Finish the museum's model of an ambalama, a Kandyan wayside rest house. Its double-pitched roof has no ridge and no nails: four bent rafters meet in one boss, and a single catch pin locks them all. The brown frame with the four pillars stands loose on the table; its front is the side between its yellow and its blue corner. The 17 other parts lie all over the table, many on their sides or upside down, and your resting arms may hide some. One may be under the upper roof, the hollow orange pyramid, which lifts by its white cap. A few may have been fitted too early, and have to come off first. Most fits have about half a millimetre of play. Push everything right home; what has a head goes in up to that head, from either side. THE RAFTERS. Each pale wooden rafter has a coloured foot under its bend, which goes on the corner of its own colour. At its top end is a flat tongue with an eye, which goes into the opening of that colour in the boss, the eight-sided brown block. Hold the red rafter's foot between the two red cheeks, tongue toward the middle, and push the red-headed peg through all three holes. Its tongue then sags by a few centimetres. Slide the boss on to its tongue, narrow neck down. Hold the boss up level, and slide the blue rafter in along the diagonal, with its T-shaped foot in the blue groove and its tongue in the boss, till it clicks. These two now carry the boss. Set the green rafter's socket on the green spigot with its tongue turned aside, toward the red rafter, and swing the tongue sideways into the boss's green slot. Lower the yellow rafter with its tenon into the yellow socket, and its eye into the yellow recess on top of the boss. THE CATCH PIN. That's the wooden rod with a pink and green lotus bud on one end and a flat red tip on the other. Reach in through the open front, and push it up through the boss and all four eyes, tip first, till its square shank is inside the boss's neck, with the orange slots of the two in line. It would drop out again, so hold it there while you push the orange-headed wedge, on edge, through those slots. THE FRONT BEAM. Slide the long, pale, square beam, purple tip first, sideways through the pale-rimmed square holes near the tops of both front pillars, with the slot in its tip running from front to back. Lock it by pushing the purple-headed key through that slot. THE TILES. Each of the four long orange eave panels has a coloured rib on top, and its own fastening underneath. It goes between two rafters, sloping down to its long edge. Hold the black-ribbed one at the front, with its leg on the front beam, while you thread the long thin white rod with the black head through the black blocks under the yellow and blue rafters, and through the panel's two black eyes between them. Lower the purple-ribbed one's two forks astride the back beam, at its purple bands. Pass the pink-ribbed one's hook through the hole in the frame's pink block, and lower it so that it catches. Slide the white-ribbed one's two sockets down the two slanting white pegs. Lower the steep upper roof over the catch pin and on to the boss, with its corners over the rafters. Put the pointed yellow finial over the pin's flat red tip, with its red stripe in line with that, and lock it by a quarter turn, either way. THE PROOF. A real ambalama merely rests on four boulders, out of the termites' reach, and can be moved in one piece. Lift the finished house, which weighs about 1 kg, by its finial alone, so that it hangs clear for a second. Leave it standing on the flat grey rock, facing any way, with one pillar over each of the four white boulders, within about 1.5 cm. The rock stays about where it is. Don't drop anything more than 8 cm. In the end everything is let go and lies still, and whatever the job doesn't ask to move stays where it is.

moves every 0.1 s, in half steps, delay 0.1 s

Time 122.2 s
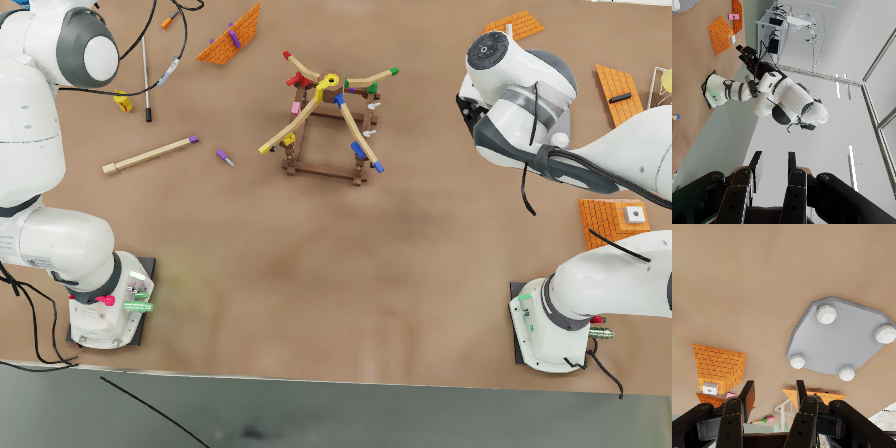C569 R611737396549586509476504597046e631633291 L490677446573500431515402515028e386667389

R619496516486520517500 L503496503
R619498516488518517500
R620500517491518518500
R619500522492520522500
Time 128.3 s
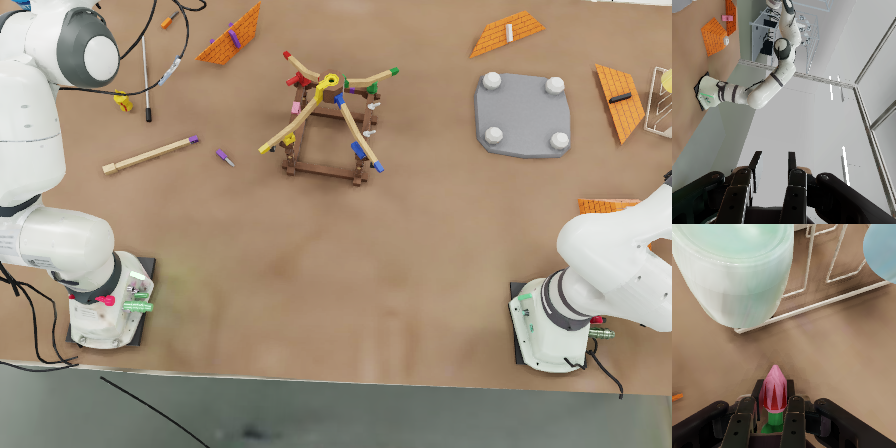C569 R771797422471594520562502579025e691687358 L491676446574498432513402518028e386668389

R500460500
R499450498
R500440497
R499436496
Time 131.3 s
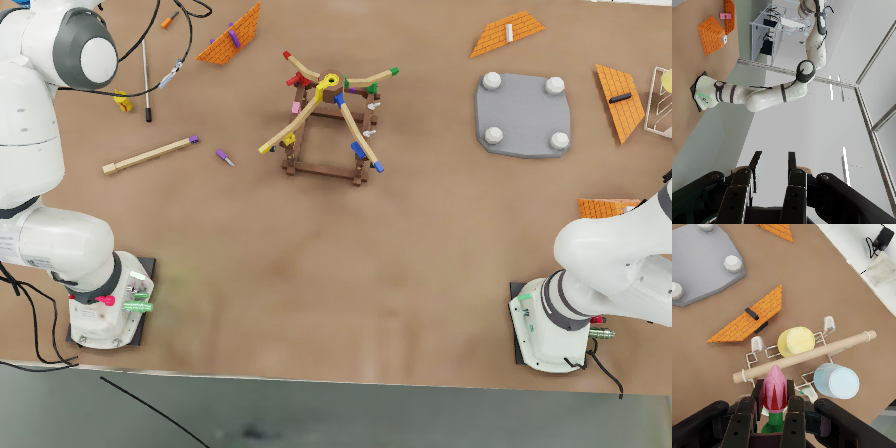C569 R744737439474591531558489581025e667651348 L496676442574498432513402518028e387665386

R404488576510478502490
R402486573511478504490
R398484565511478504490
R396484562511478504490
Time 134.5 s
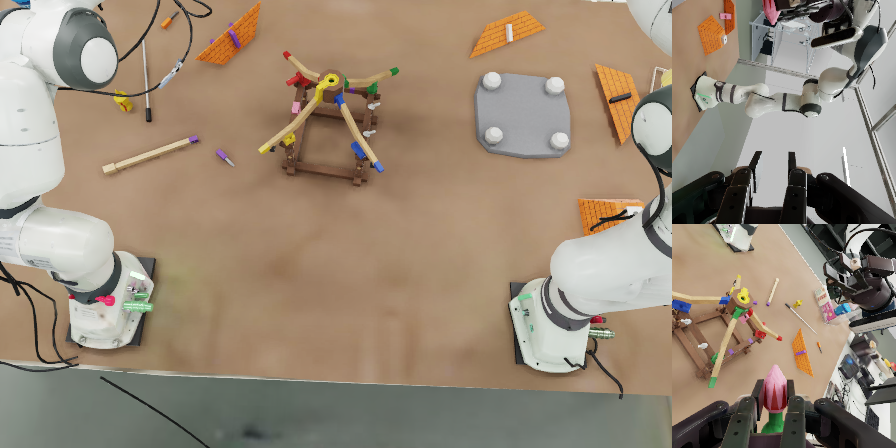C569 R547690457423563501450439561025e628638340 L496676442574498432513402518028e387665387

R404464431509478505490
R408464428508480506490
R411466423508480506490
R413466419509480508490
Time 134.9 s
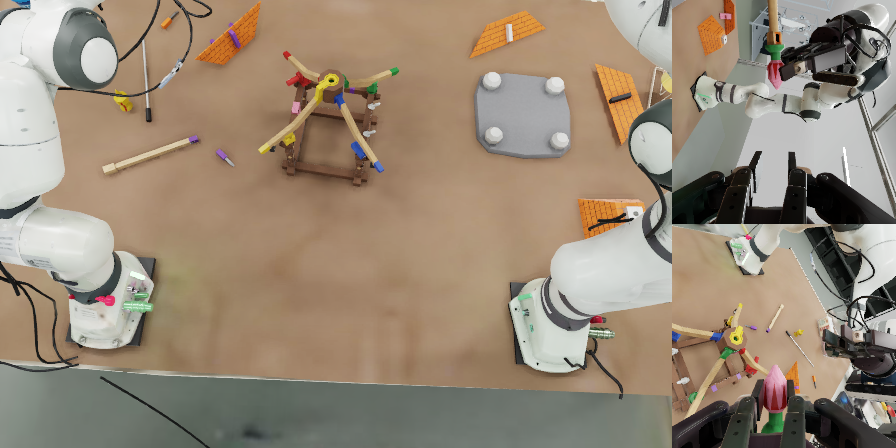C569 R526683442421561492444433548025e624637335 L496676442574498432513402518028e387665387

R419466417509480508490
R420468415508480506490
R431472425507482505490
R441474435507484505490
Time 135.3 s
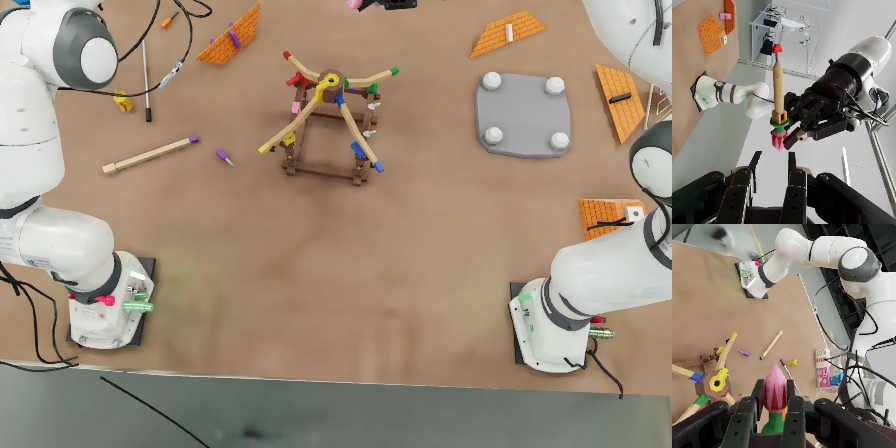C569 R509676423420558483440428534025e622635330 L496676442574498432513402518028e387665387

R461480459504490505490
R473486470503494503490
R490492490
R497496500
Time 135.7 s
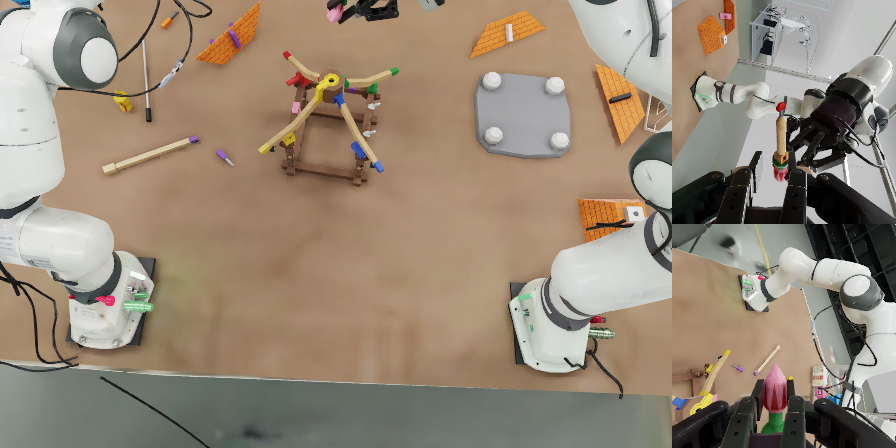C569 R501673414421557479439426528025e620635327 L496676442574498432513402518028e387665387

hold
hold
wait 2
L511496485503502500500
L524492473
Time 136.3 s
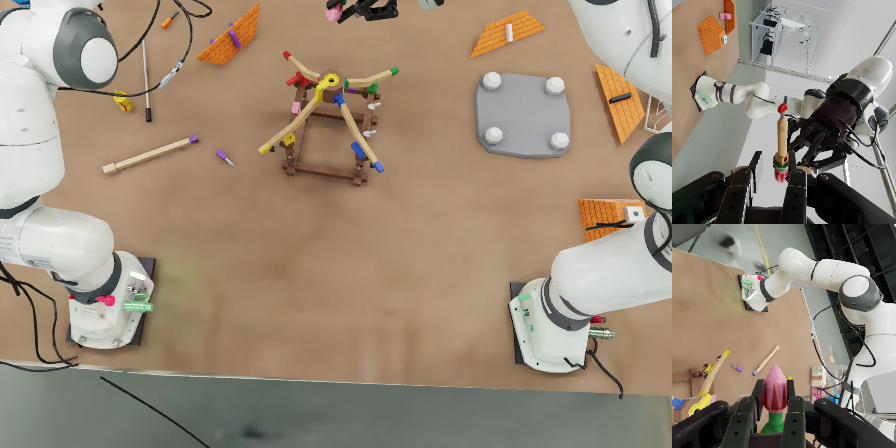C569 R501672414420557479439425528025e620635327 L496676441574498432513402517028e387664386

L530490465
L527494470503500500500
L512498483
L514500486
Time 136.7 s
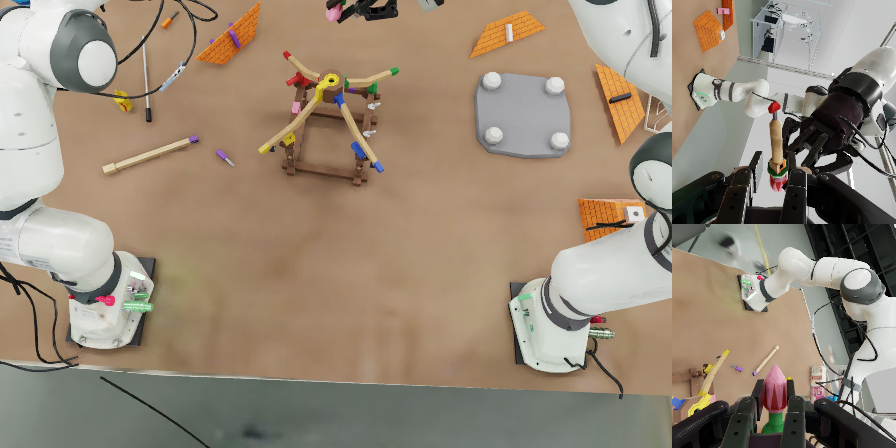C569 R501672414420557479440425528025e620635327 L502674435572499431513402516028e389661384

L516500484
L517500483
L513500487
L508502491
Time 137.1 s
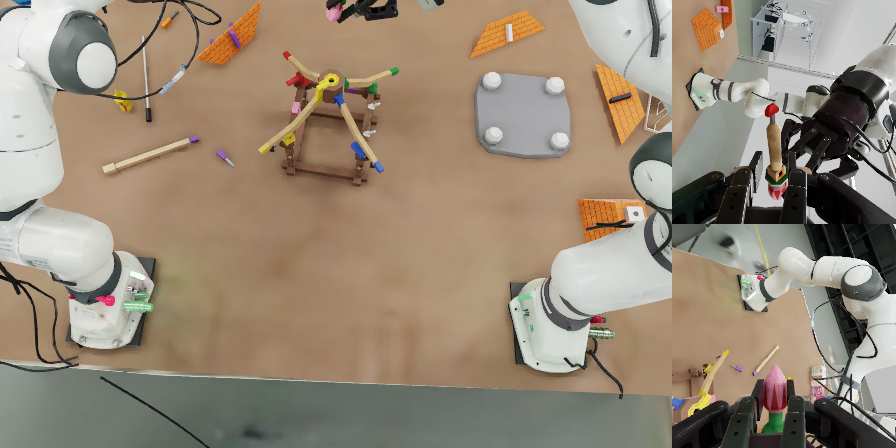C569 R501672414420557479440425528025e620635327 L505674432572499431514402515028e390660382

L510500490
L512500490
L512500490
L510500490
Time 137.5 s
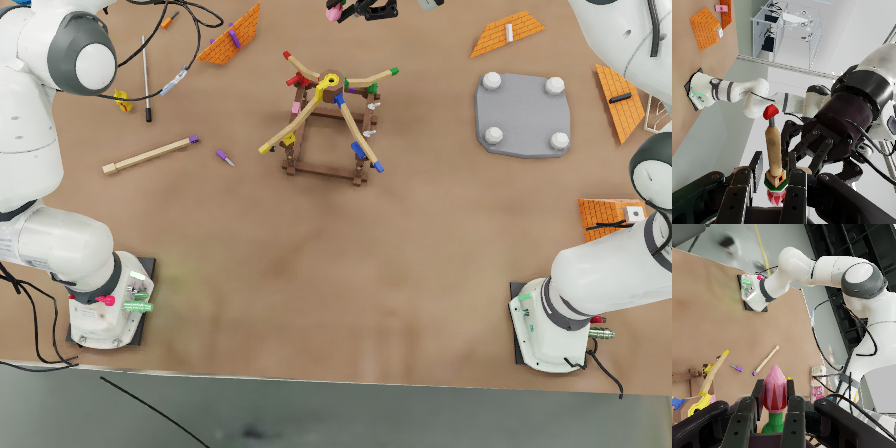C569 R501672414420557479440425528025e620635327 L507674431572499431513402516028e390659381

L505500493502498499471
L503500497502498499471
L500502500500500500474
L500502500500500500484
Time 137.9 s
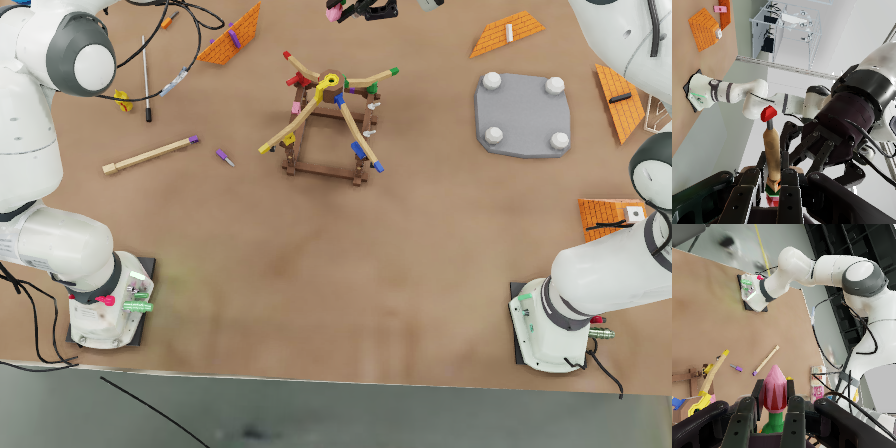C569 R501672414420557479440425528025e620635327 L508674430573499431513402515014e390659381

L500500500500500500487
L499500498500500500487
L499500498500500500487
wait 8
R500500500500500500514
R500500500500500500514
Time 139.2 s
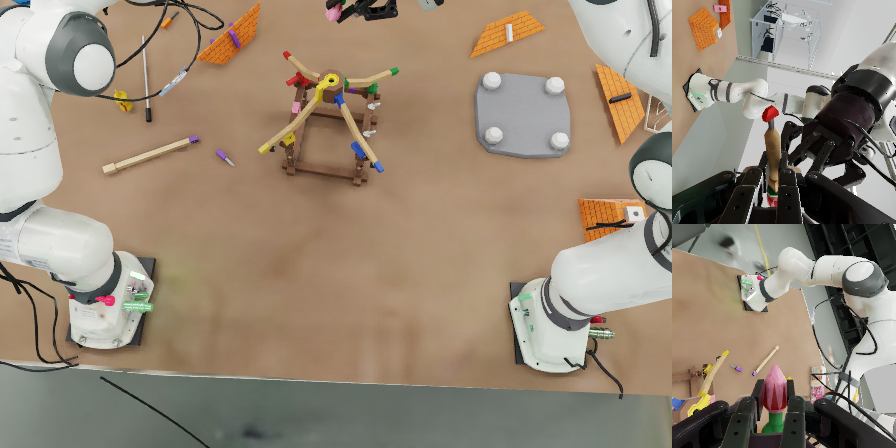C569 R501672414420557479440425528025e620635327 L508674430573499431513402515012e390659381

R500500500500500500514
R500500500500500500507
hold
hold
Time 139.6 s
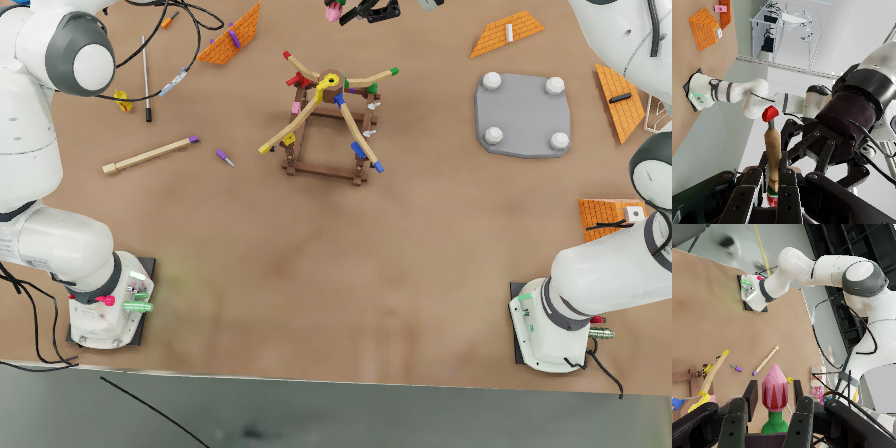C569 R501672414420557479440425528039e620635327 L507674429572499431513402515012e390659381

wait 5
R517488504
R536476509
R555462514
R560458513
R551462512
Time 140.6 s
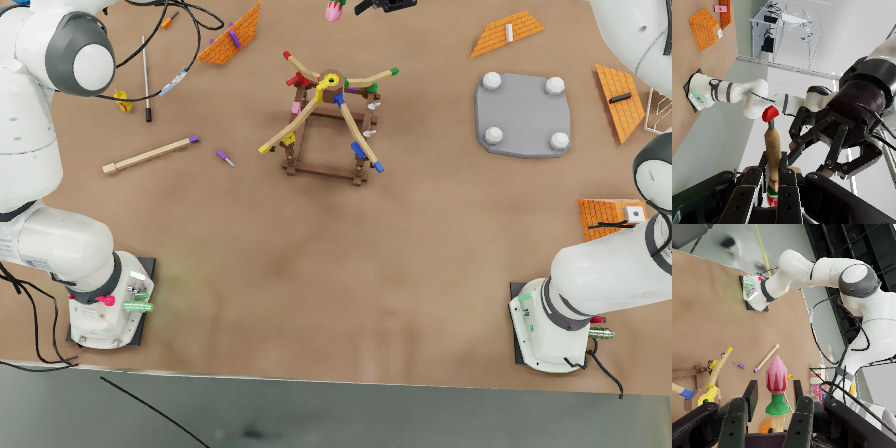C569 R507668416420557479439425528039e622634326 L508674429573499431513402515012e390659381

R542470510
R519486505
R504496502
hold
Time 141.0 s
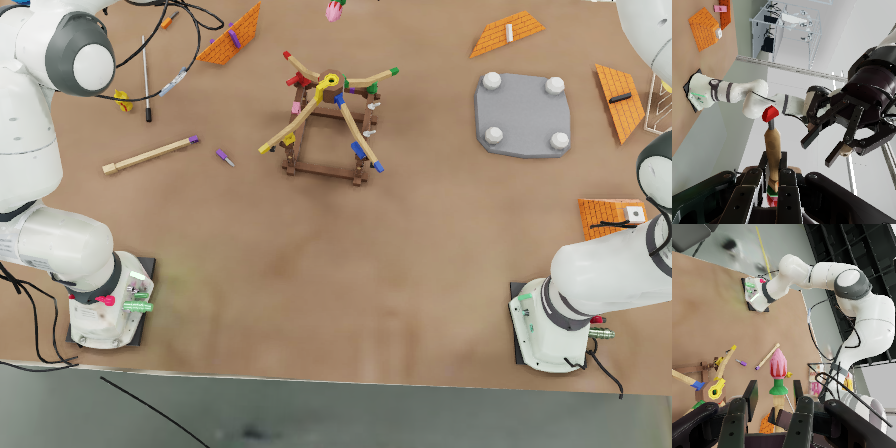C569 R516661418420557479439425528039e623634325 L508674429573499431513402515012e390659381

hold
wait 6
R497494500495504497500 L487498516503502497490
R494486499486510493500 L473494530503504495490
R488474502477518485500 L436494555508510488490
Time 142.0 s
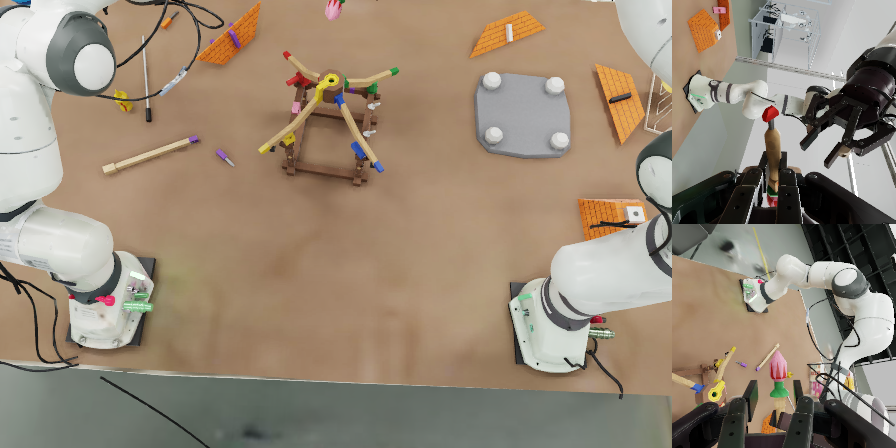C569 R515661418420557479440427532039e623634326 L506673431572499431512402514012e390661382

R487466503469526479500 L415496570512512483490
R484466506467528475500 L400508564515516477490
R485472504467530475500 L400520546517518476490
R484482506468532477500 L407540509517518476490
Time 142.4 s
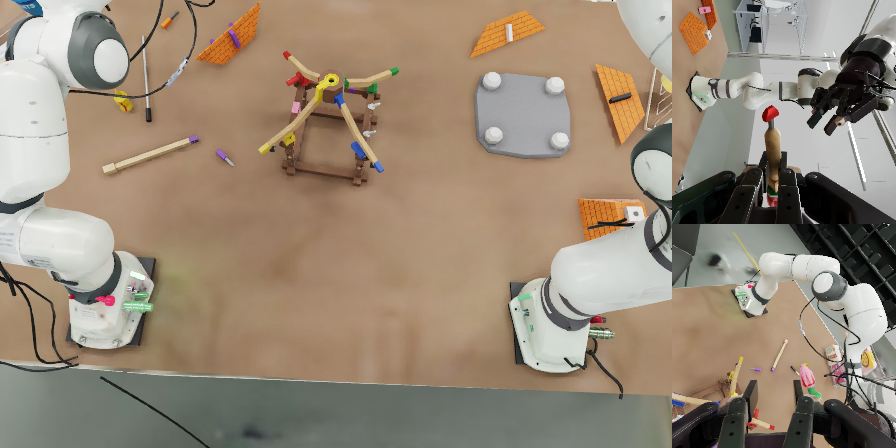C569 R512654419425563481439447559039e622635329 L488674444566495425498400505012e387675392

R483484504468532477500 L410550488518518475490
R480488501468534477500 L423562454517516476490
R479488507470536476500 L435570437515514477490
R478494505473538476500 L451578416513512481490
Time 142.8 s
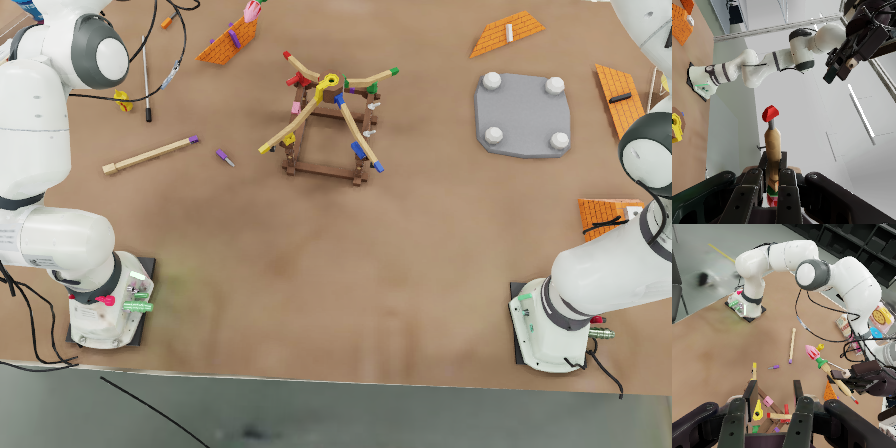C569 R508651420431571482452474583039e619638336 L470685440555493417479402494012e383680396

R478496502473540476500 L458574411512512483490
R477502501474542478500 L473566416510508487490
R477504501474542478500 L480558426507506489490
R476508502477544478500 L487540449505504493490
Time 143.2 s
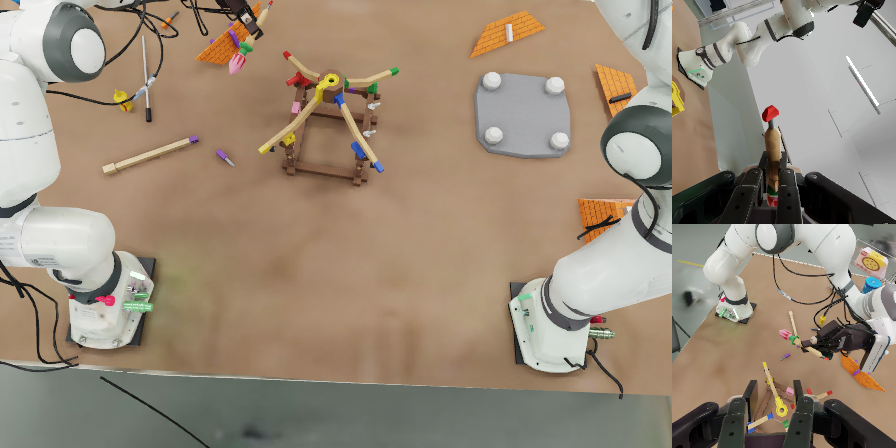C569 R503651420439578487478500598039e614641341 L463700423547494412467406489012e379668390

R474510503478546477500 L490526462503504495490
R472514500481548480500 L494512484
R472518497482548481500 L496504493
R472524497483550483500
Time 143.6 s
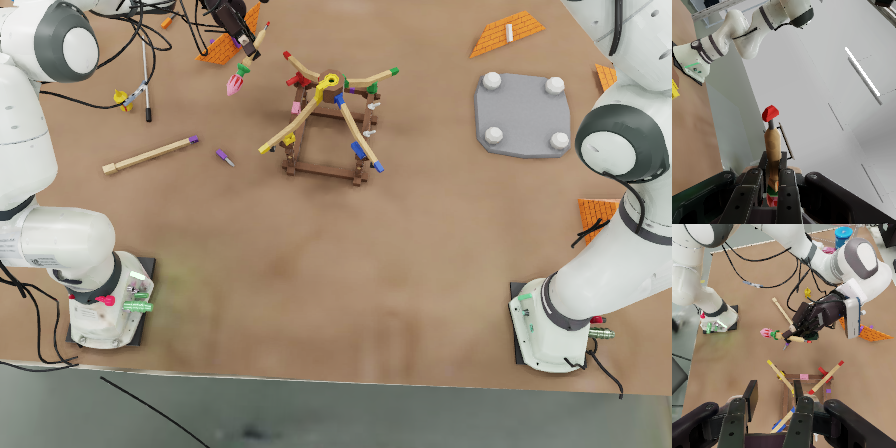C569 R497654420448585493514517597039e607646345 L461704417545494411464408488012e379664387

R469526497486552483500
R465530495487552485500
R464532494490552488500
R462538492492554491500
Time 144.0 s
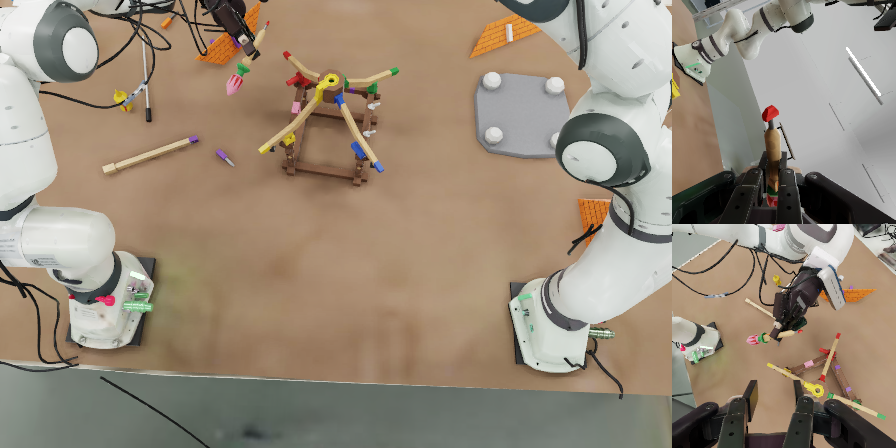C569 R490660418456590501553525581039e600649345 L461704417545494411464408488012e379663387

R461542491495556491500
R459546485496556493500
R458548483497556497500
R458552483500554500500
